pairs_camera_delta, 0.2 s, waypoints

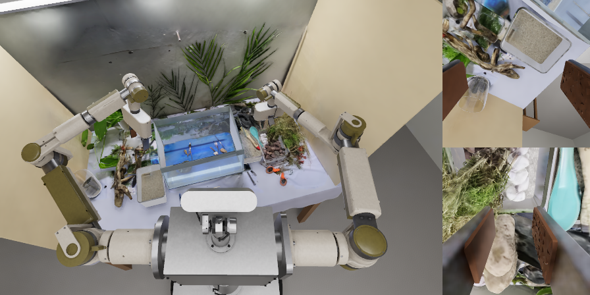R 232 -121 1382, 0 46 89, -97 22 -11, 31. L -342 -29 1114, -12 65 75, 71 59 -39, 80. Camera 1255, -2 -52 -85

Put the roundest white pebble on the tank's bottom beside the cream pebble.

R: position x=+0 y=+27 z=+39 rotation rx=-0.4 ry=+0.2 rz=-0.3 grip=+1 | L: position x=+3 y=+0 z=+0 rotation rx=-0.2 ry=+0.0 rz=+0.0
